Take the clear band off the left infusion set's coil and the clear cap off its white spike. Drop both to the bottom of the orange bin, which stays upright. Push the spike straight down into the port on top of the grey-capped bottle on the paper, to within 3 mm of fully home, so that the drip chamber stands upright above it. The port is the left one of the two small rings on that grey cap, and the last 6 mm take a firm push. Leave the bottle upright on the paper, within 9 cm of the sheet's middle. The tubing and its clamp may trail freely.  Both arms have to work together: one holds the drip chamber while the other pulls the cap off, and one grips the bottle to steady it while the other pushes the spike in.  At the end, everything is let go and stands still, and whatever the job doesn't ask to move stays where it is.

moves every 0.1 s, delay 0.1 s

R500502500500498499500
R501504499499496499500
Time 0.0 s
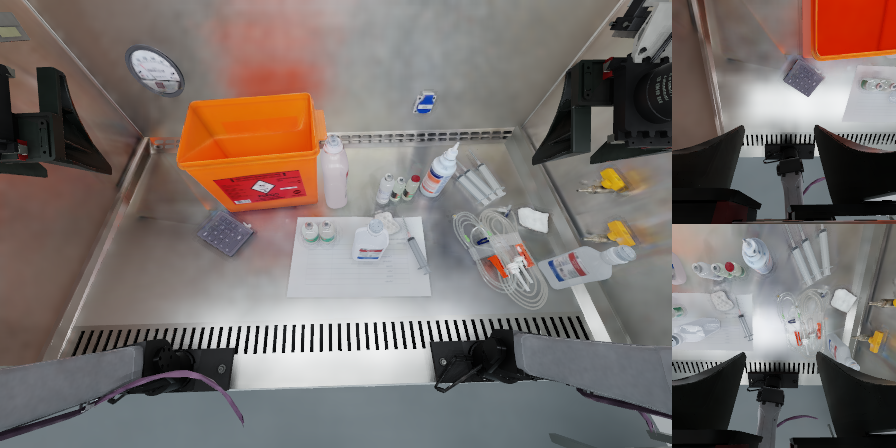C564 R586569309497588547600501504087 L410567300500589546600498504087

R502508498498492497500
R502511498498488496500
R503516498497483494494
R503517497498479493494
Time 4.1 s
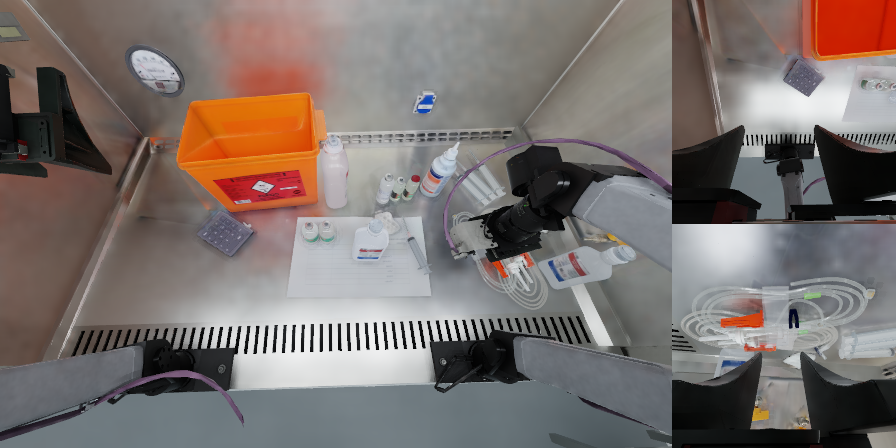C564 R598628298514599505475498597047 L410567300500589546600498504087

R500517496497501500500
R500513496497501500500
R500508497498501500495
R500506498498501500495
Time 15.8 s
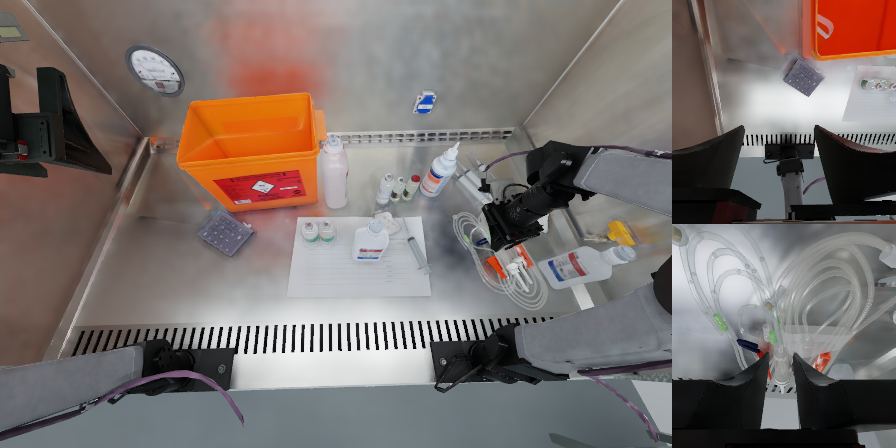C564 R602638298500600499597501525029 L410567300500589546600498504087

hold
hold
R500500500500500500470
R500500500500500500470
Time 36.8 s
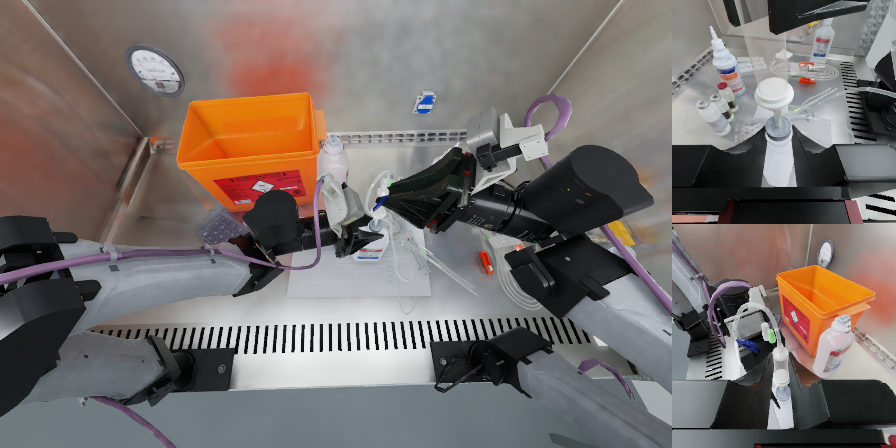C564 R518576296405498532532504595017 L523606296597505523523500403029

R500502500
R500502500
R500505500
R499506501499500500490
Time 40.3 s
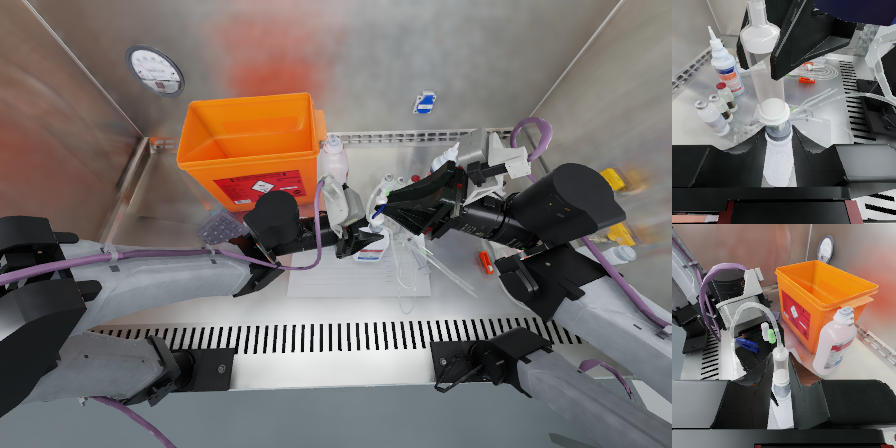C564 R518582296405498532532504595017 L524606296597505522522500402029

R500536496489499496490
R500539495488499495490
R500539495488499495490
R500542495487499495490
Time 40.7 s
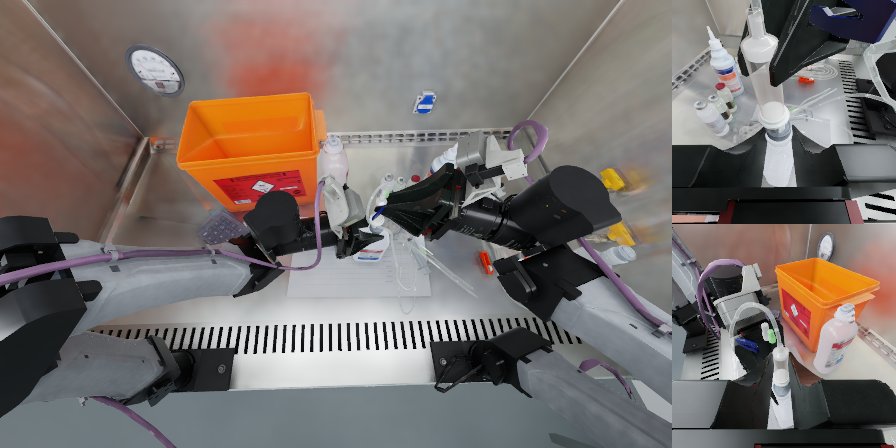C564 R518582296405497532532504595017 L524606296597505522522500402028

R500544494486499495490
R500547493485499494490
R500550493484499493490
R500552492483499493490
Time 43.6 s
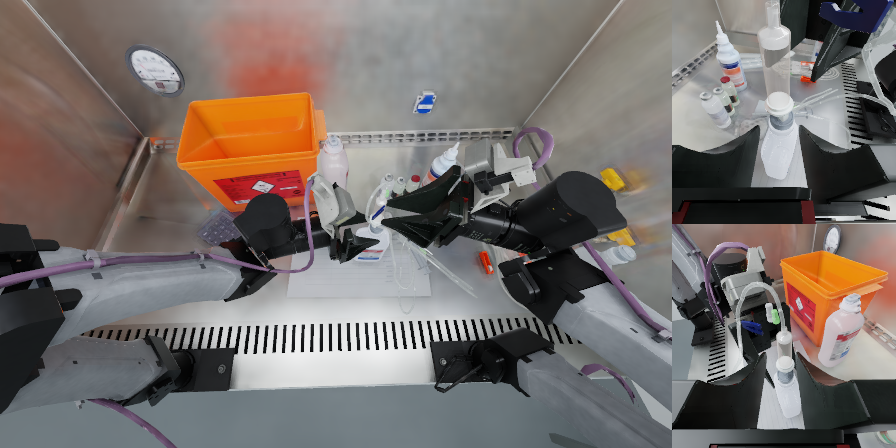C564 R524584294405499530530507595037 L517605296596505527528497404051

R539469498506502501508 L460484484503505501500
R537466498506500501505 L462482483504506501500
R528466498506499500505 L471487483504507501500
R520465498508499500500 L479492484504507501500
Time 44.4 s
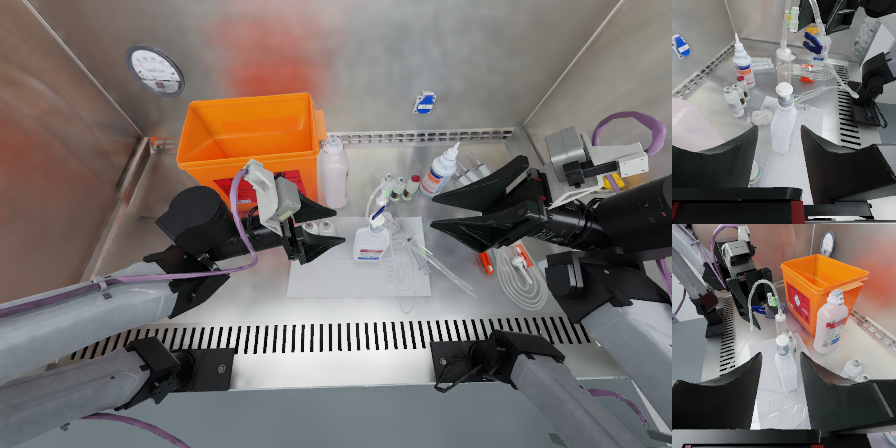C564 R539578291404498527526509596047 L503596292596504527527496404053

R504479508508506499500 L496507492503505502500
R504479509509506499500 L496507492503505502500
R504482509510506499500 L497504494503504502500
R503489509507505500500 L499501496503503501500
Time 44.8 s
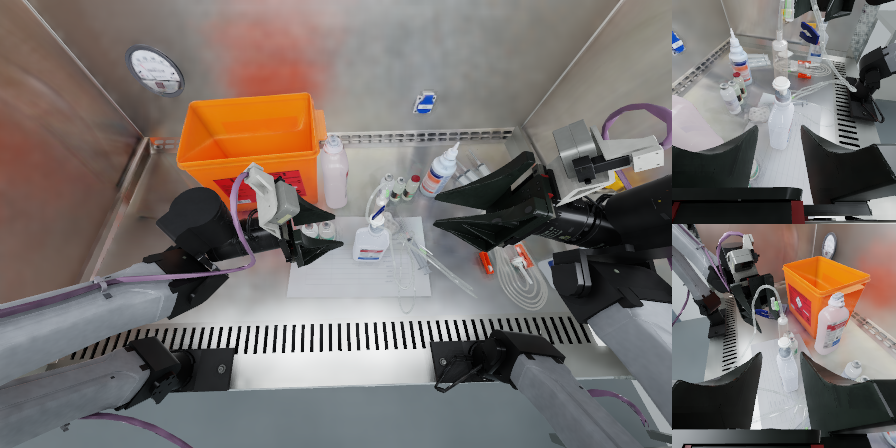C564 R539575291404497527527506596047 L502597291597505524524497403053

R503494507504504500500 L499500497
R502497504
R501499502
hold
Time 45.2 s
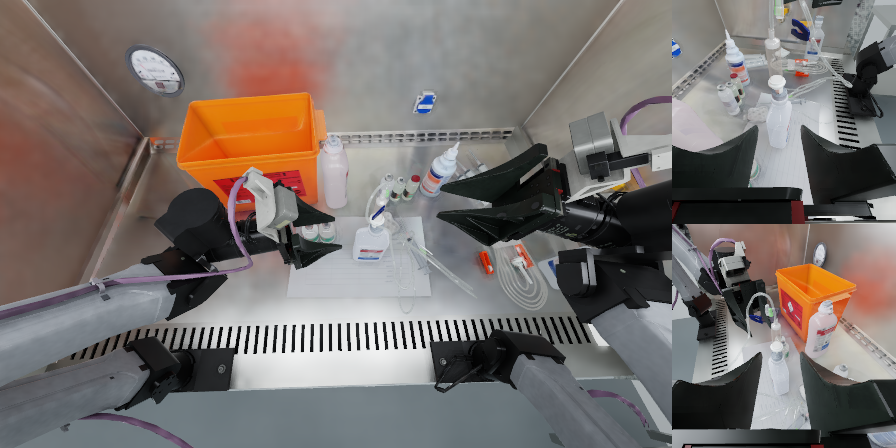C564 R540573292405496531530502595047 L502597290597505522522500403053

hold
hold
hold
hold
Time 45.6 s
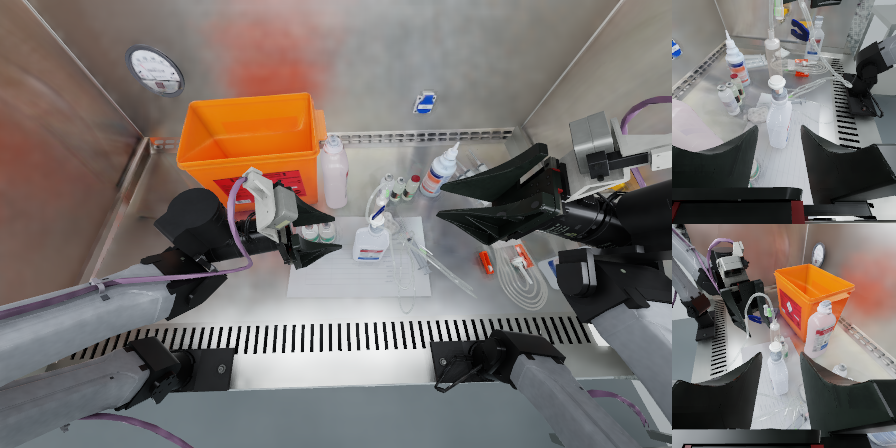C564 R540573293405496531531502595047 L502597290597505522522500403053

hold
hold
hold
hold
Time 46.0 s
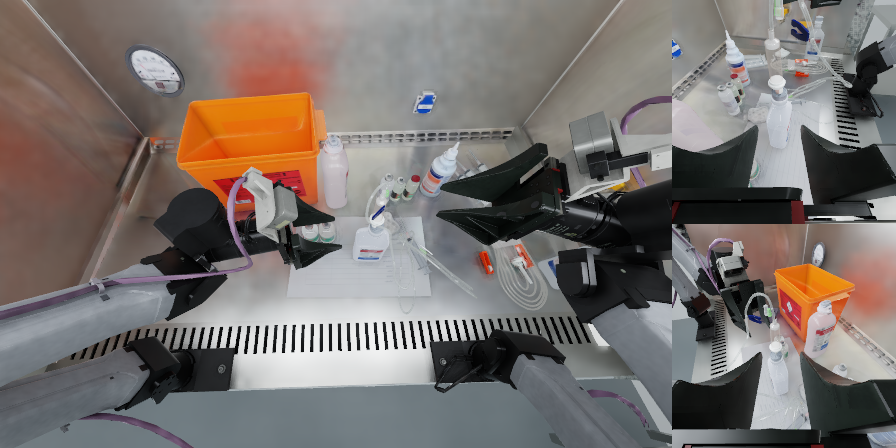C564 R540573293405496531531502595047 L502597290597505522522500403053

hold
hold
hold
hold
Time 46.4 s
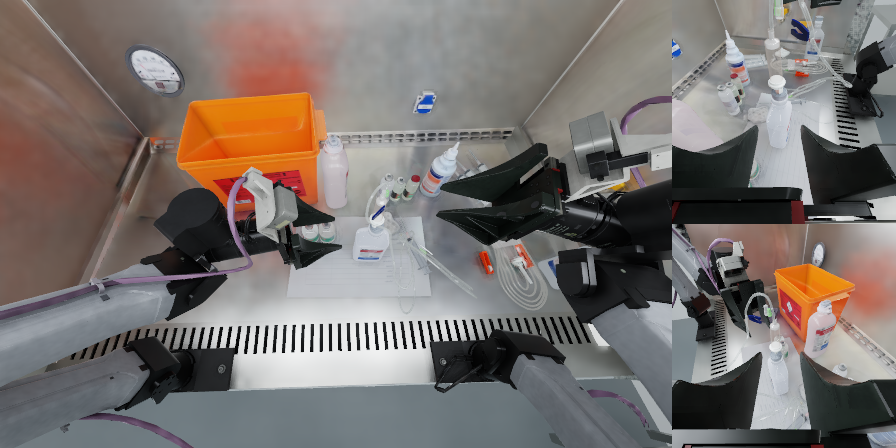C564 R540573293405496531531502595047 L502597290597505522522500403053

hold
hold
hold
hold
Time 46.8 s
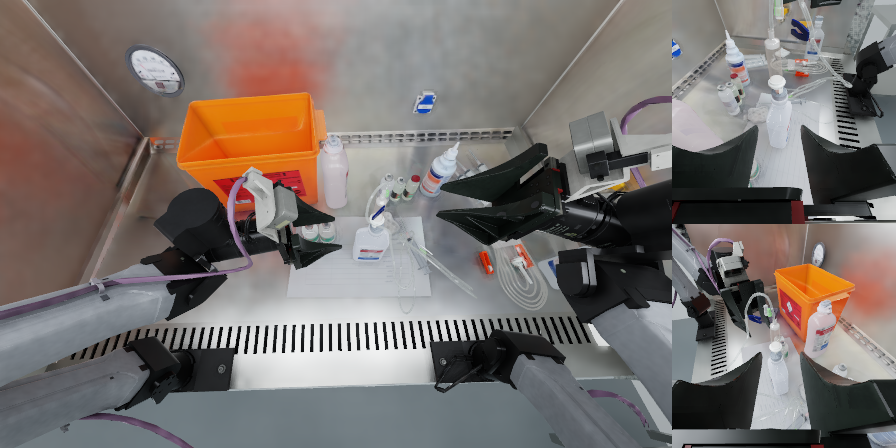C564 R540573293405496531531502595047 L502597290597505522522500403053

done
